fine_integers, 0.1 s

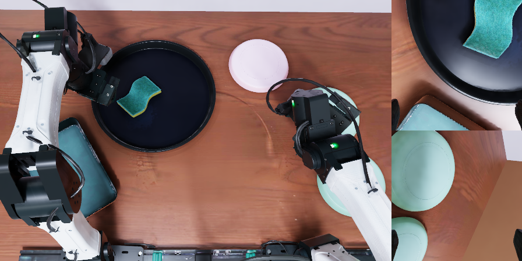R 313 -288 186, 56 -54 -63, 45 -43 78, 97. L 394 273 161, 17 -8 -98, -38 -93 0, 97. Camera 25 41 893, 34 -2 -94, 0 -100 2
31288,-28804,18586,20987,8966,4285,9691,39414,27289,16117,30293,-5935,2871,9699

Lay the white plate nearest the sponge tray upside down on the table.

31392,-28896,18381,21008,9049,4117,9760,39398,27289,16343,30303,-5933,2919,9801
